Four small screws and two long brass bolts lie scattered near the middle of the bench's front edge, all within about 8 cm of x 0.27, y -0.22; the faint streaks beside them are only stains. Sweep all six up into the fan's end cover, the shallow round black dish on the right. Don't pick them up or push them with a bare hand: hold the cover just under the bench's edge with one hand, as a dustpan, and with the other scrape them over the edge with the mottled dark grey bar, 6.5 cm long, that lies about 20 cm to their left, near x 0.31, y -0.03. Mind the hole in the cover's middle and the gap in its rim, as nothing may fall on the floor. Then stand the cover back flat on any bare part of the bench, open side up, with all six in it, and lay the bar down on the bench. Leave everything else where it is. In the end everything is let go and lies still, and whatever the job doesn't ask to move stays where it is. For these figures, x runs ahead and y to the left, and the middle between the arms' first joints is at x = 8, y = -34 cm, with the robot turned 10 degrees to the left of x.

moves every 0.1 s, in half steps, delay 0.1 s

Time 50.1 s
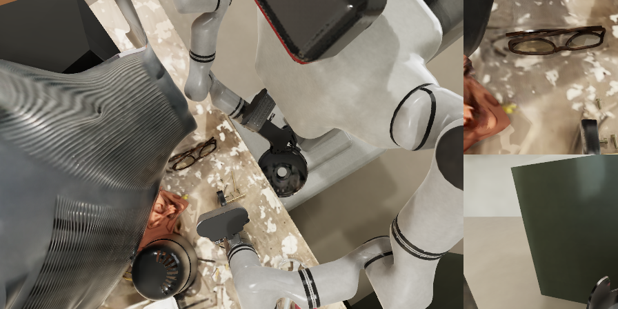C580 R548721289579544457447514417004e489639352 L498710250483588543593500537015e564633227

L538502515500484500490
L538502515502484500490
L540502515502484500490
L536502516500486500490
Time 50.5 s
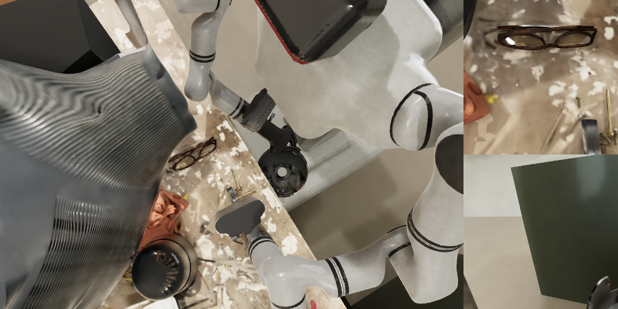C580 R548721289579544457447514417004e489639352 L507710253478588541588500547016e575635232

L532502516500488500490
L523502514502492500490
L518500511
L514498511
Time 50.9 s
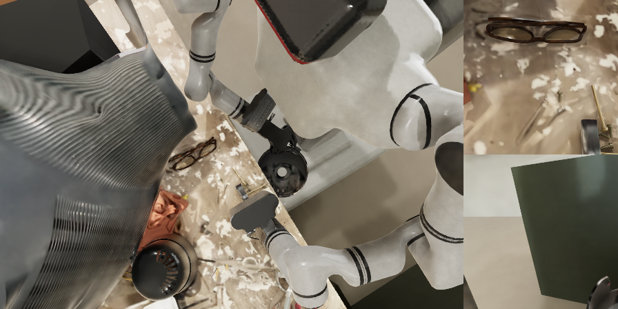C580 R548721289579544457447514417004e489639352 L511710255476588540586500551016e582636235

L516500511
L516502511
L516500511
L516500509
